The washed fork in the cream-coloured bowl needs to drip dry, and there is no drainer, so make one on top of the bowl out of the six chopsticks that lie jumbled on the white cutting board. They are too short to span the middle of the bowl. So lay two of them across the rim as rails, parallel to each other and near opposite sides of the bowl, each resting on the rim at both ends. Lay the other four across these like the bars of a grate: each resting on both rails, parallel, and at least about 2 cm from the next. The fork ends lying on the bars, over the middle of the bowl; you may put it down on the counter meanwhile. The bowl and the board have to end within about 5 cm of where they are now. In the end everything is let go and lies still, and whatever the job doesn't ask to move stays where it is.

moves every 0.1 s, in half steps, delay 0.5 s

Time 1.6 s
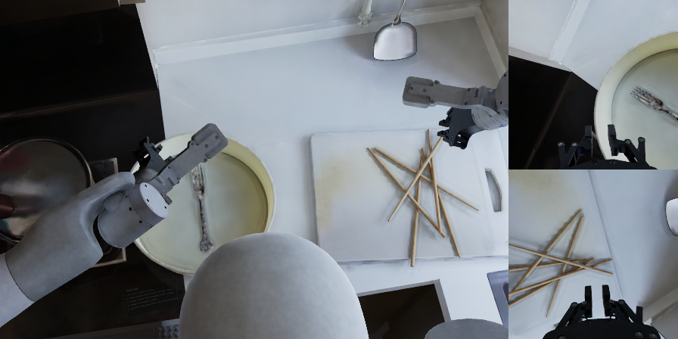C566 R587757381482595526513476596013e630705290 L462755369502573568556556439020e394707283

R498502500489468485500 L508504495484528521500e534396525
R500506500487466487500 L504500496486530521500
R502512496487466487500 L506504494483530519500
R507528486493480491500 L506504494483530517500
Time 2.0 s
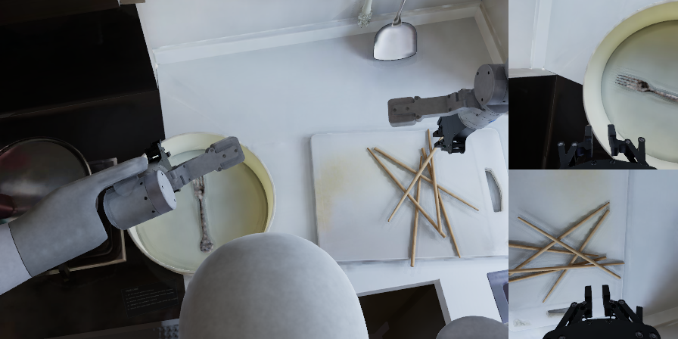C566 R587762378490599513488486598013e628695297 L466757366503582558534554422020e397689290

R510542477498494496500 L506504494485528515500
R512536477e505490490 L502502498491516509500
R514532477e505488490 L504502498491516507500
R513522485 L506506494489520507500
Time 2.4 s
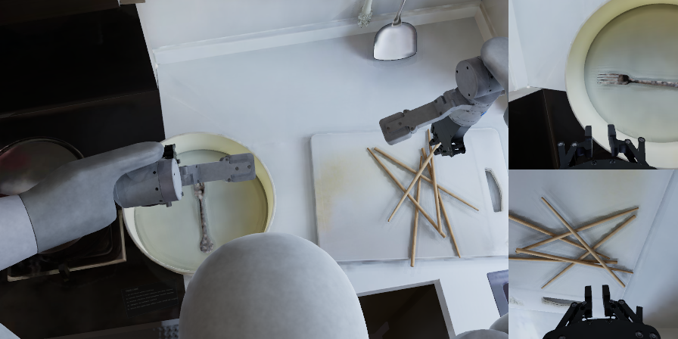C566 R587765376497600502466497594013e625687303 L468758364503588547511546412020e403674294

R511522483 L504504498491518507500
R509518485 L500504498494510506500
R507510490 L504504496489518507500
R502504496e496486504 L509506493485528509500
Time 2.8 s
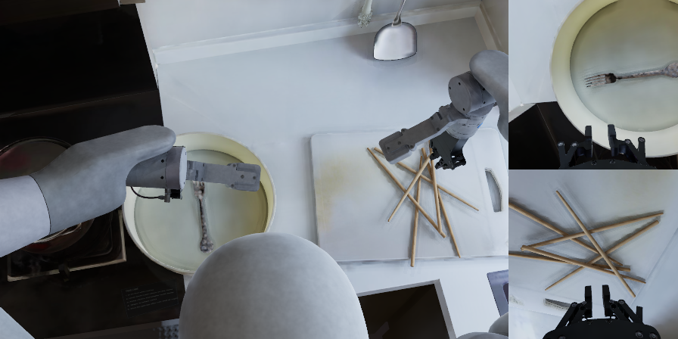C566 R589772373500600500461500592013e625685304 L470759362503593537492538408020e409665297

Re494482506 L504504498491518507500
R500496504 L502504498496510504500
R498496504 L504506494494512504500
L504506494494512504500
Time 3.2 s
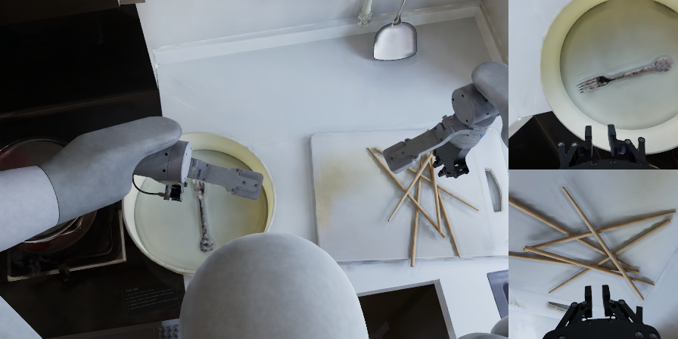C566 R591775370500600501461499592013e626684302 L472761360503596529476529407020e413662299

L506504496494512504500e505508508
L506504494494512504500e503510508
L508504495494510500500
L504502498
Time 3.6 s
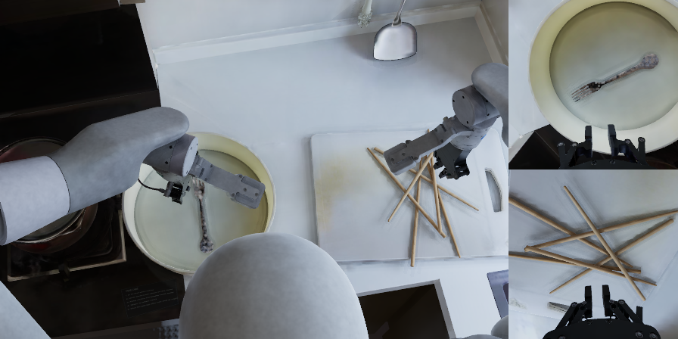C566 R591776370500600501461500592013e626683302 L473761359503597524465523409020e416661300

Re496490504
Re496490504
hold
hold
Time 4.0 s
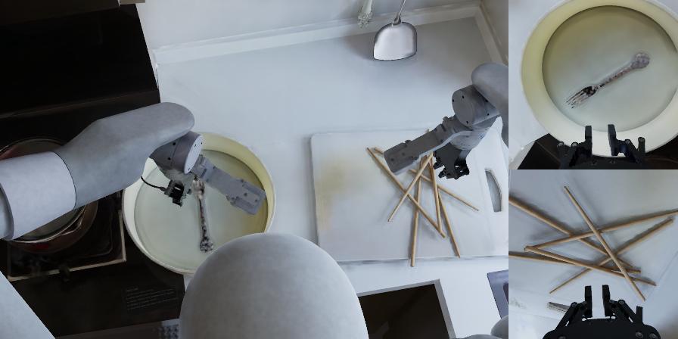C566 R591776370500600500461500592013e625683302 L474762358503598519457518411020e418661302

hold
hold
R492508499500490500500 L502514498500510504500
R482514499500478500500 L504528498498522506500
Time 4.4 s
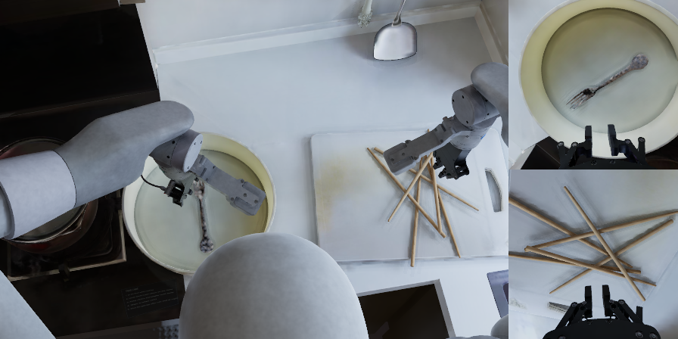C566 R591775370500600501461500592013e625682302 L474762358503598518456517412020e418662302

R480518499500472498500 L502532494494528506500
R482516497500468498500 L498528496494530506500
R482516497500468498500 L498526496493532508500
R484516497502468498500 L498524496493532508500e503524514
R484516497500468498500 L500522498494532506500e499528512
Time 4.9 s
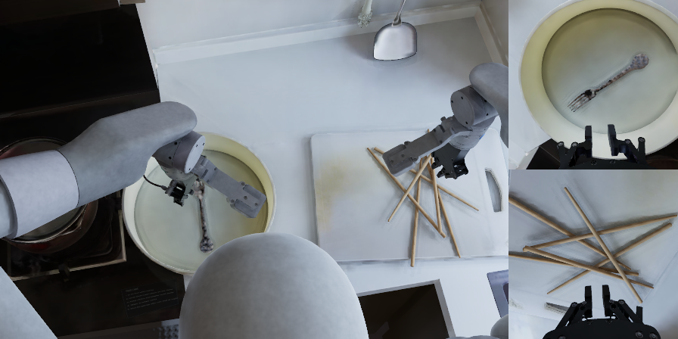C566 R589776370500600501454499589013e624681303 L475765358503598517448516416020e419662303

R484514495500468498500 L504522496494532502500
R480518499500468496500 L502520498494534504500
R476522496500470496500 L502522496494534506500
R484514497500484498500e495512508 L500524498494532504500
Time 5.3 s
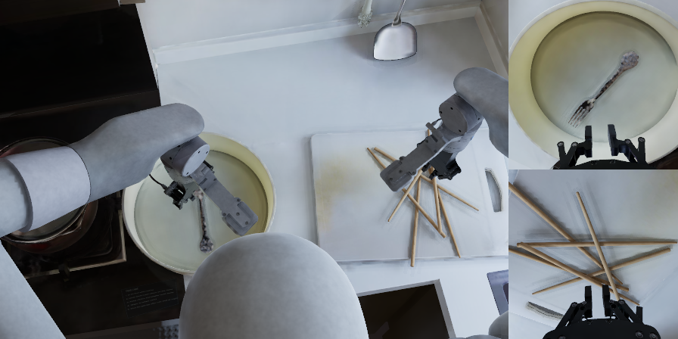C566 R586779371501600503434499575013e623681306 L475770357501599513429509431020e422664306

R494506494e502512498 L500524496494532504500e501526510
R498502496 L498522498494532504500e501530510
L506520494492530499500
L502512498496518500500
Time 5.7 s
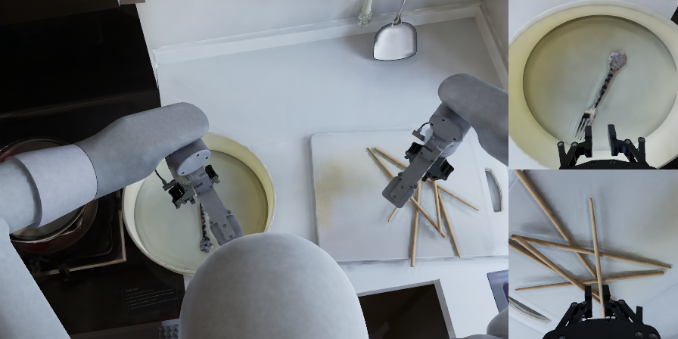C566 R582782371502600504419500559013e621682308 L476774357501600508413505451020e423668308

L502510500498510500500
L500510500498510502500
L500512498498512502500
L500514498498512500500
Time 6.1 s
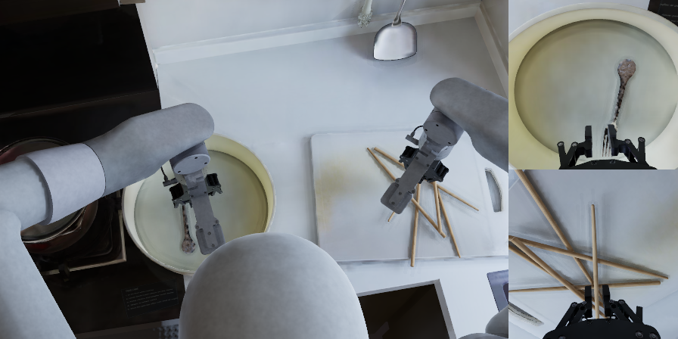C566 R581783370502600504418500557013e621683308 L476778356500600503404501473020e425672310

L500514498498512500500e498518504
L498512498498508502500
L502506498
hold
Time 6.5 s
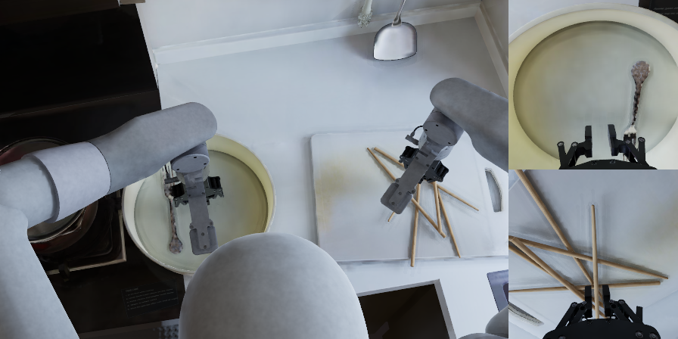C566 R581783370502600504418500557013e621683308 L477780356500600502402500481020e426674311

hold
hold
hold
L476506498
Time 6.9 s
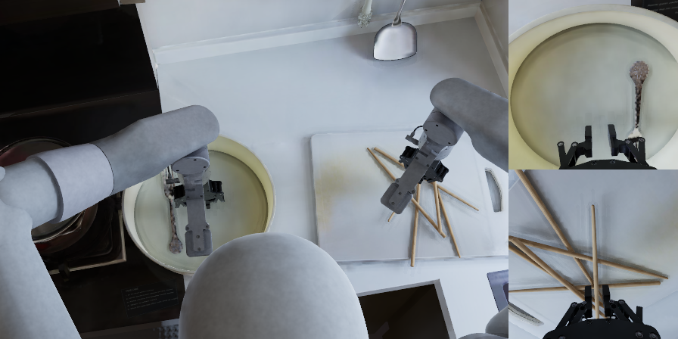C566 R581783370503600504418500557013e621683308 L477782356500600500401500487020e426676312

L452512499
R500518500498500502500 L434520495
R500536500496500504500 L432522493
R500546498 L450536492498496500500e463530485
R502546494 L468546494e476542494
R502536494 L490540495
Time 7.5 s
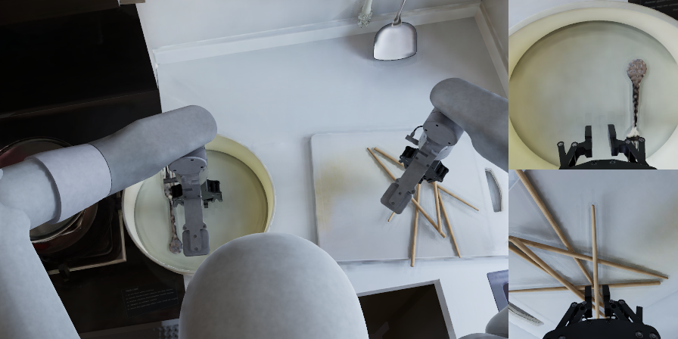C566 R581783370503600504418500557013e621683308 L474782356500600501401500488020e424677311

R502528496 L498526498
R502518498 L500514500
R502512498 L500508500
R502506500498500500488e502512500 L498504500500500500480
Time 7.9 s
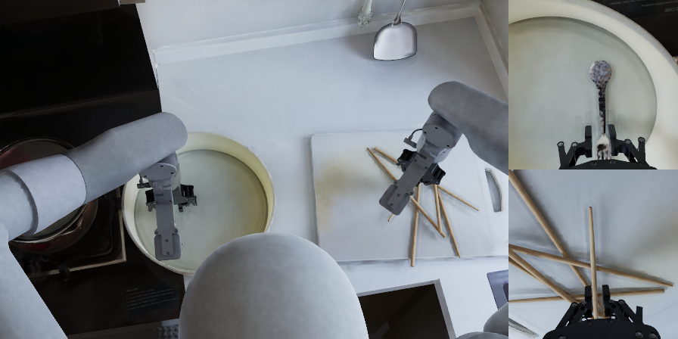C566 R581790371500600502418499557013e620685310 L463789356499600500401499487020e418680309

R502504498498500500487e502512498 L500502500500500500480
R500504498498500502495 L500502500500500500490
L498500500500500500493
L498500498500500500493
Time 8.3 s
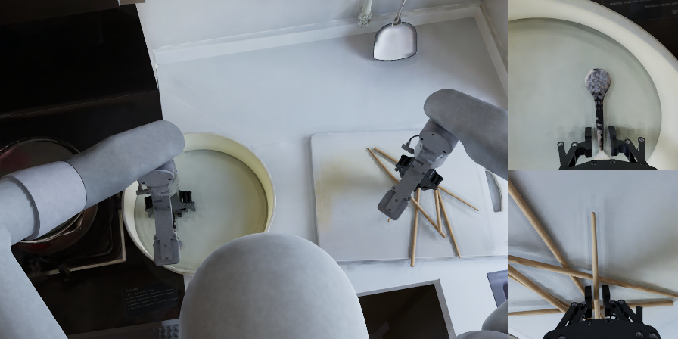C566 R581794370501600502418499557013e619686312 L462793356500600500401500486020e417684309

L498500498500500500493
R500492498 L498486498
R500482498 L498470500
R500458500 L500436502
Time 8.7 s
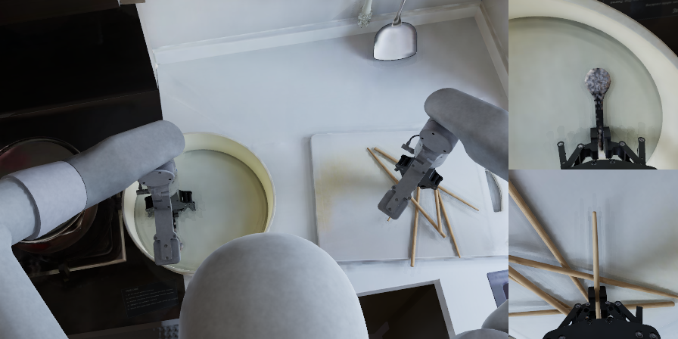C566 R581794370500600501418500557005e619687311 L462793356500600500401500486007e417684309

R498442504 L502410502
R495438508 L502402506e482458477
R497442508 L502406506e486460477
R498464506 L504446504
R498484506 L502480506
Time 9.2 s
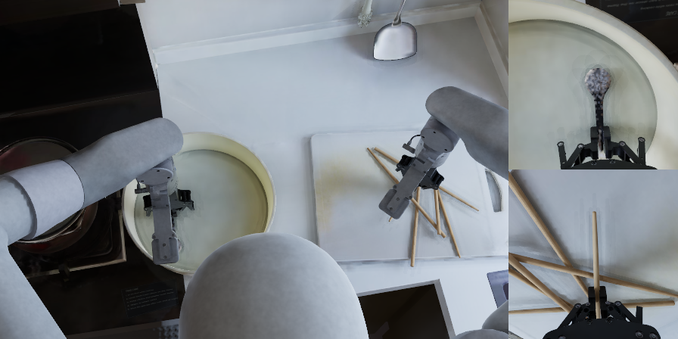C566 R581792369501600500418501557005e619687311 L462789355499600499401499486007e416681308

R498494504
R498496504
R498496504
hold
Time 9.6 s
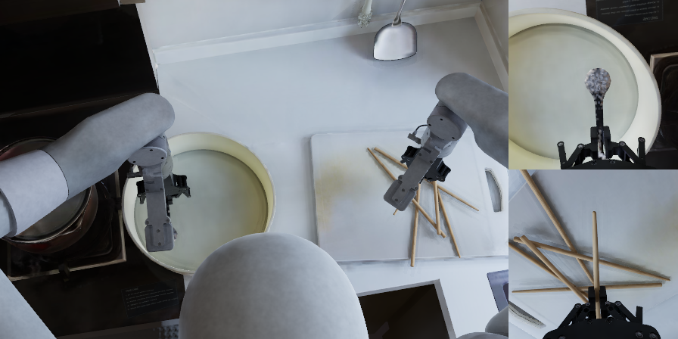C566 R581782370501600500418501557005e621684308 L462772355500600500401500486007e414674304

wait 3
R476494492502502500496 L488480493500498498493
R455486483502506500496 L473462488
R439482478502508500496 L463452485502494494493
R435482479502508500496 L461452483505490490493
R433482477502508500496 L455454481505490490493e460472443
R433480477502510500496 L453456479503490492493e464474443
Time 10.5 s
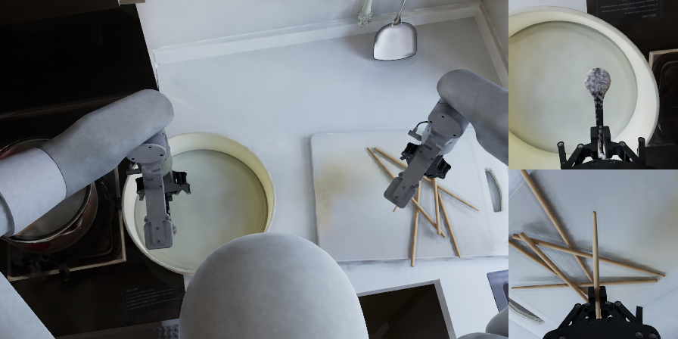C566 R580780370500600501419500558005e621683308 L461770355500600500401500486007e412672302

R433480477502508500496e476474520 L449462478503490492493
R433482479504508500496e474472522 L448468476503488490493
R437482479504508500496 L444474474501488490493
R435484477502508500496 L444476474501490490493
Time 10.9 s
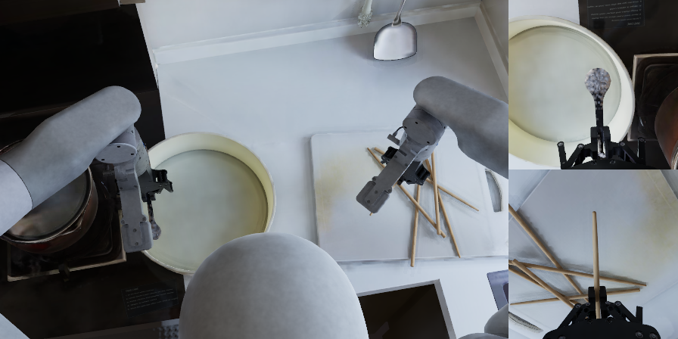C566 R569777366500600502423499563005e620682310 L455761352505600502402505482007e405669294

R433486477502508500496 L442482472501488490493
R431490477502508502496 L442488472503486488493
R432494475502510502496 L442494472503484486493
R432496475502510500496e454480529 L440498472501484486493
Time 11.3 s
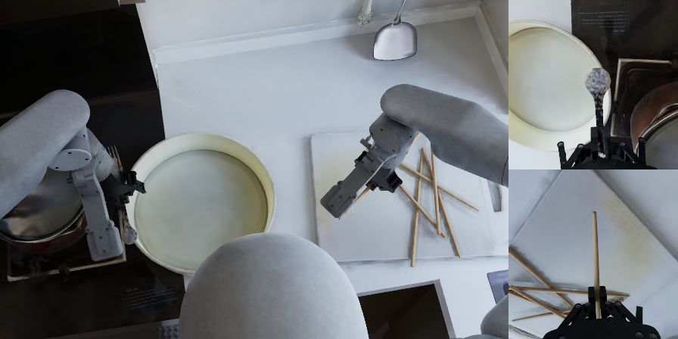C566 R555773361500600504428497569005e615678314 L444753347511599504404512475007e397667282

R432498473502508500496e450482530 L440500472499482482493
R435498477504506498496 L440500474500478478493
R434500475504508500496 L442500474500474476493
R432502473502508502496 L444500474500472474493
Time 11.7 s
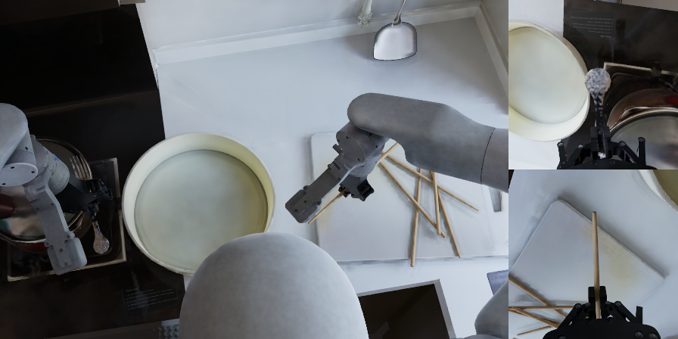C566 R542770357500600505434496575005e609676319 L433750341519598507408520467007e389671268

R432504473502508502496 L444500476498474474493
R432504475502508500496 L442502476498476476493
R432504473500508500496 L463502485499486486493
R432502475502510502496 L486502495498496496493
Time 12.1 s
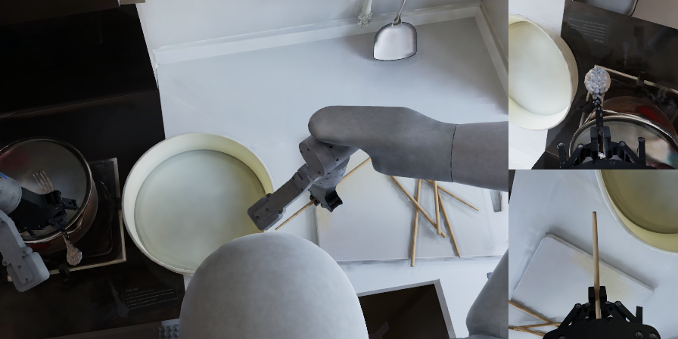C566 R528769352500600507440494580005e600674325 L421749335531595510416532455007e385679254

R432502475502510502496
R432504473502510502496
R432504473502512502496
R432504471502514502496
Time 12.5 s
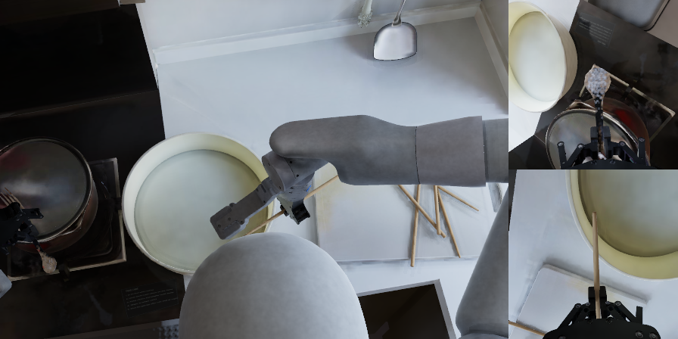C566 R515769347499600509446492584005e589676330 L410749330544588515431544443007e383686244

R432504473502516502496
R432504473504518502496
R441500490510522501496e409428483
R446498492510522501496e421448482
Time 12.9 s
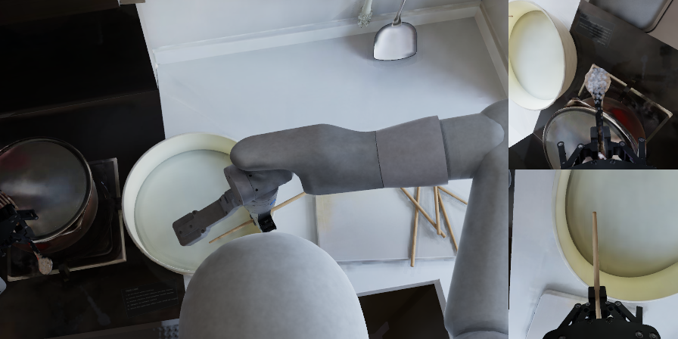C566 R499769342499599511455489589005e576679334 L409749330545588515432545442007e383687244

R456498495510520501496e439470486
R476500500506510500496
R484504499504506500496
R484506497502508500496e473482490
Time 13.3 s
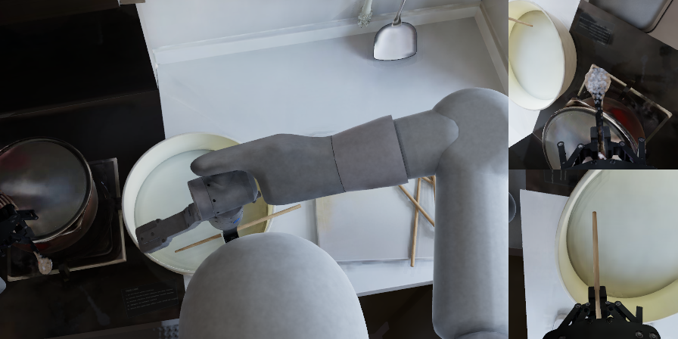C566 R486770336497599511468489594005e562677334 L409749330545588515432545442007e383687244

R481506491500506502496e467472484
R486500503506506500496
R490500501504504498496
R492502499502504500496e475474484
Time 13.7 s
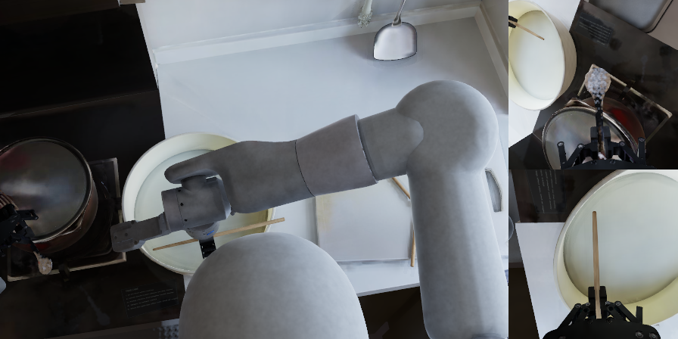C566 R479770336498599516478484596005e552671332 L409749330545588515432545442007e383687244

R492504497e475470482
R494500506504502498496
R492502501502504498496
R496502502
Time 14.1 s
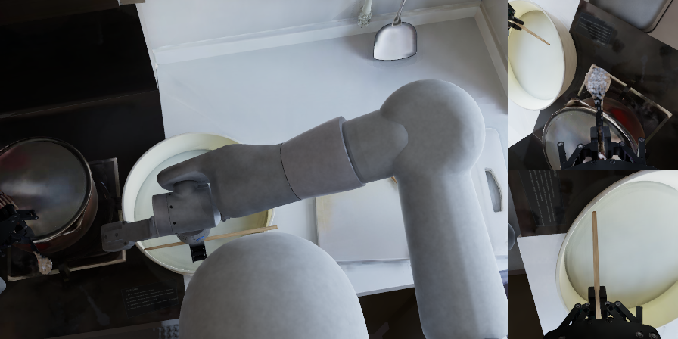C566 R476770334497599516482484597005e548668330 L409749330545588515432545442007e383687244

Re492488493
R504502502e496488494
R504500504
R504502502
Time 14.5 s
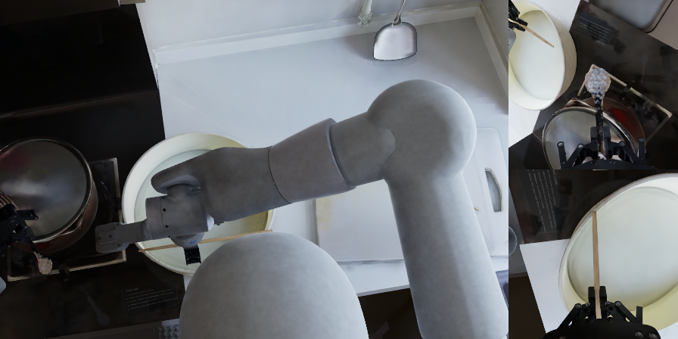C566 R474771333497599516485483597005e544665328 L409749330545588515432545442007e383687244

R504502502
R504502502
hold
hold
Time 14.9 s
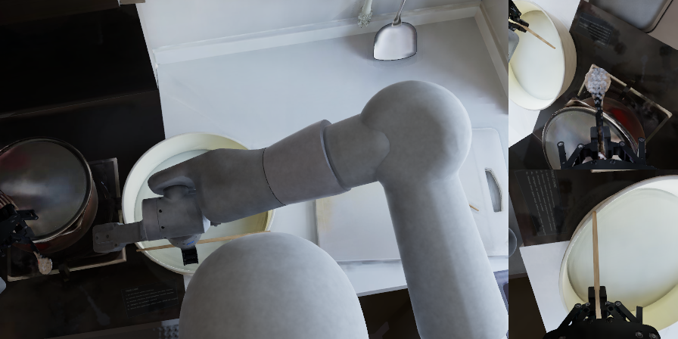C566 R473771333497599517486483597005e542664327 L409749330545588515432545442007e383687244

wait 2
R498514500
R494526498
R494532496
R492530495
R496526498
R498522498
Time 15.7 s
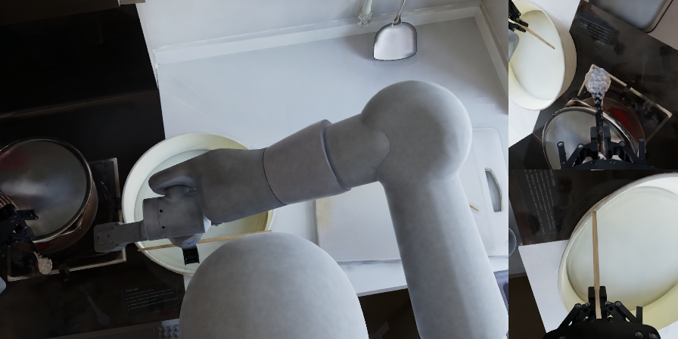C566 R473772333498599517486483597005e542665327 L409749330545588515432545442007e383687244

R498516500
R498510500
R498504500500500500514
R498502500500500500508
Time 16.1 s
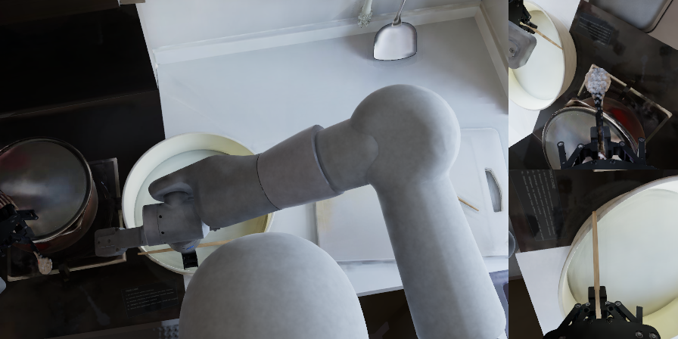C566 R473777333498599517486483597005e540667327 L409749330545588515432545442007e383687244

R498502498500500500505
hold
hold
hold
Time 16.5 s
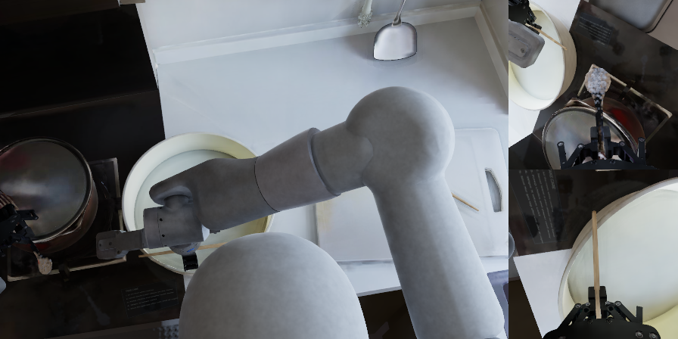C566 R472779333498599517486483597006e539669328 L409749330545588515432545442007e383687244

R500492498
R500484498
R500464496e514486501
R501450492e516476497
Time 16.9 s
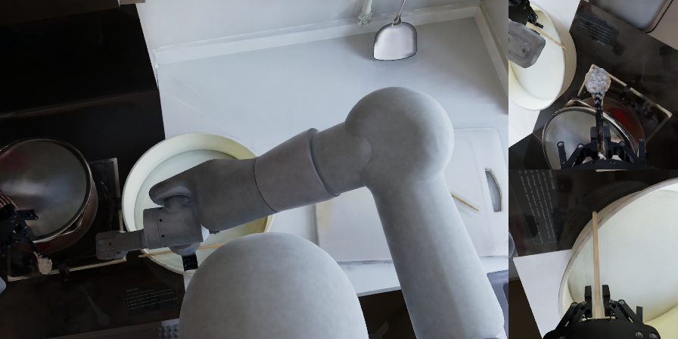C566 R472780333498599517486483597013e539669328 L409749330545588515432545442007e383687244

R498466496
R498486502
hold
hold
hold
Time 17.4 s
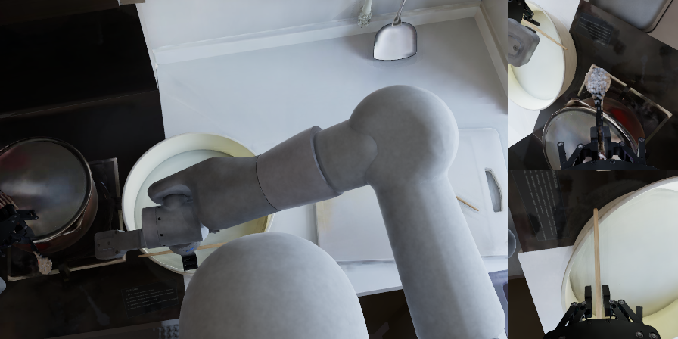C566 R473774331498599516486483598013e540667328 L409749330545588515432545442007e383687244

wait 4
R526498506500496500500
R549498514500490498500
R563496521498488498500
R569498521498486498500
R571498521498486498500e554466496
R571498521498486496500e549462489
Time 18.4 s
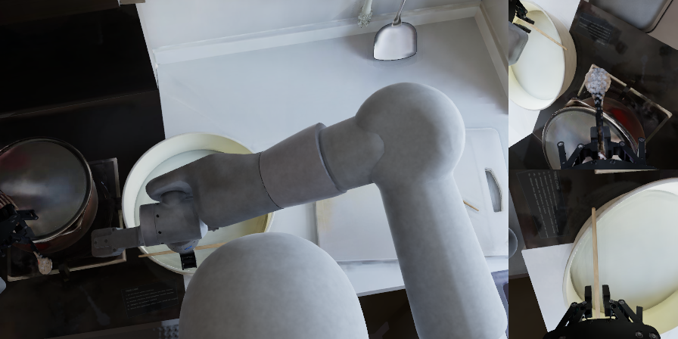C566 R474772331498599517484483597013e544665328 L409749330545588515432545442007e383687244

R570494525500486496500
R571494523498486498500
R573496523498486498500
R573496523498486498500
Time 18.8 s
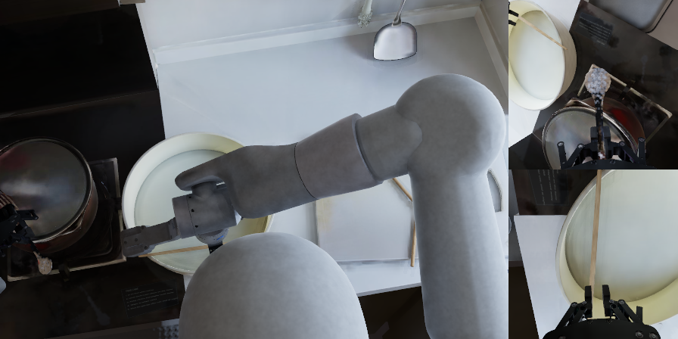C566 R487772335497599515473485595013e554662329 L409749330545588515432545442007e383687244

R571496521498484498500
R571496521498486496500e567500493
R571498521498486496500e575510495
R567502517496486500500
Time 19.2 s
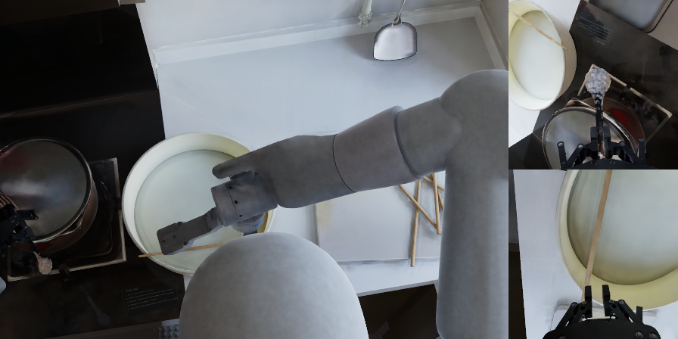C566 R499771338498599514463486592013e563656327 L409749330545588515432545442007e383687244

R569504517496486500500
R571504521498486498500e571516485
R571506519498486498500e577528488
R565512513496488500500
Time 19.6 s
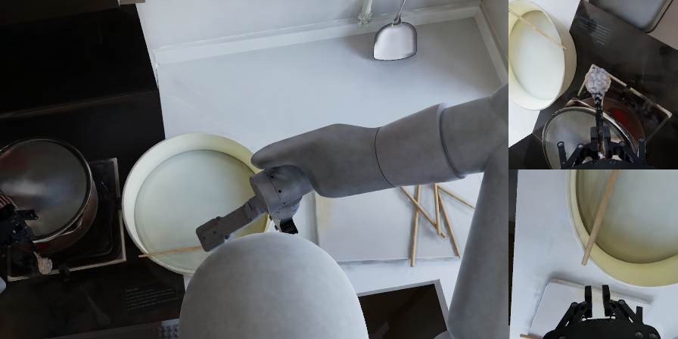C566 R515770344499599513450488586013e576653324 L409749330545588515432545442007e383687244

R569514515496488498500
R569512517496486498500e570534479
R569512519498486500500e578546478
R565516515496488502500
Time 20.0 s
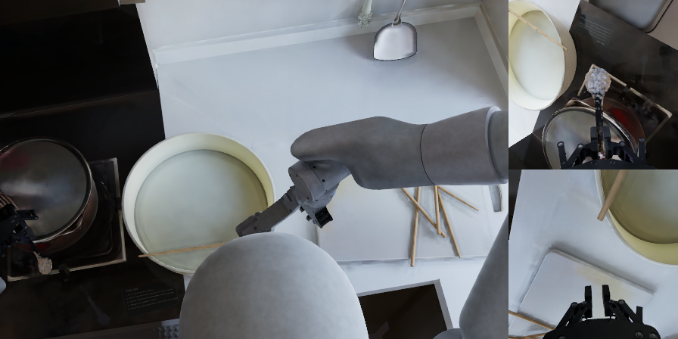C566 R527771347499599512440490580013e588654321 L409749330545588515432545442007e383687244

R569516515496486500500
R569512519498486498500e560544470
R569512519498486498500e564556469
R563518515496488502500
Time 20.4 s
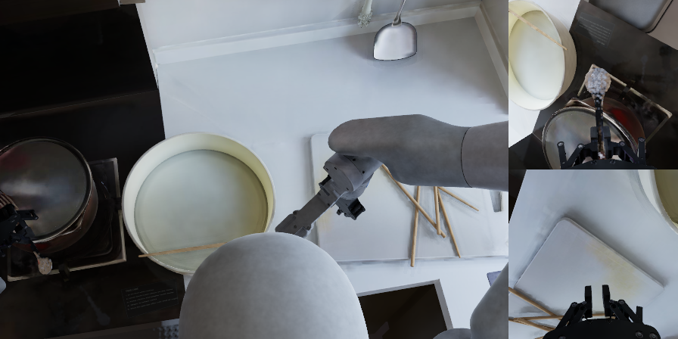C566 R541773351500599510431492572013e600659318 L409749330545588515432545442007e383687244

R567516517496484500500
R571516517496482500500e542544469
R571514519496478500500e542552469
R567518513494476500500
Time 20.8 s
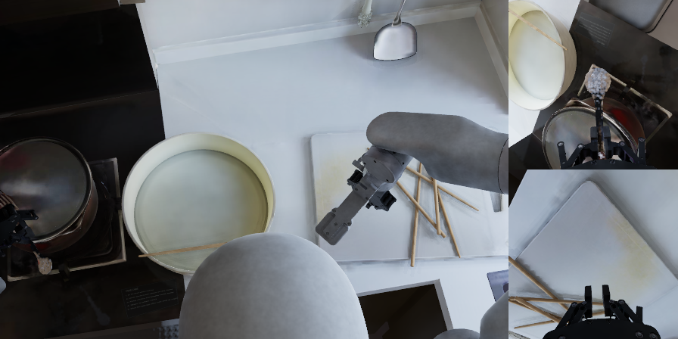C566 R556776355500600508422495562013e613666311 L409749330545588515432545442007e383687244

R563516513494470498500
R559514514494468498500e519536485
R537510509496482500500e517540487
R532514502496484502500
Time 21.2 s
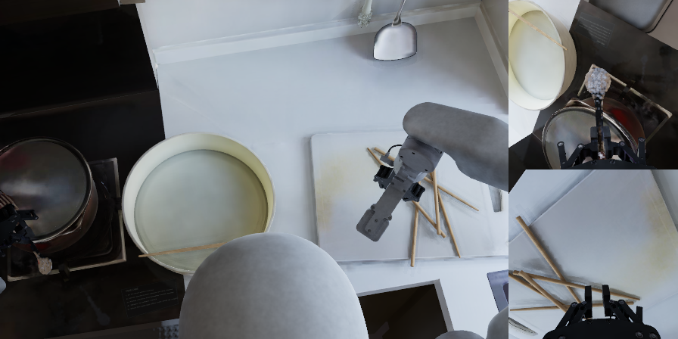C566 R570778359499600506413496549013e620674306 L409749330545588515432545442007e383687244

R536512503494476500500
R534508506496478500500
R526508506498484500500e504520496
R522508504496488500500e506522496
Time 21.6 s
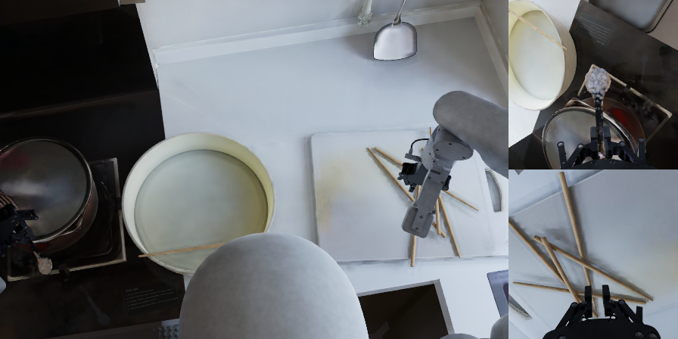C566 R581780362499600503405499531013e624679303 L409749330545588515432545442007e383687244

R518510499496492500500
R516508499498494500500
R512504501498494500500
R512504503498494500500
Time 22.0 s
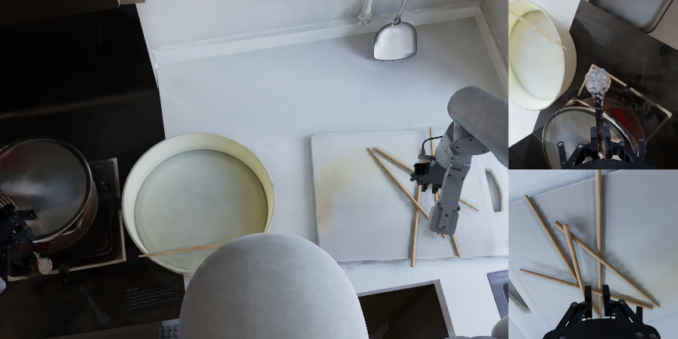C566 R586781364499600501401499517013e625682302 L409749330545588515432545442007e383687244

R510504503498492500500
R510504501498492500500
R506502500
hold
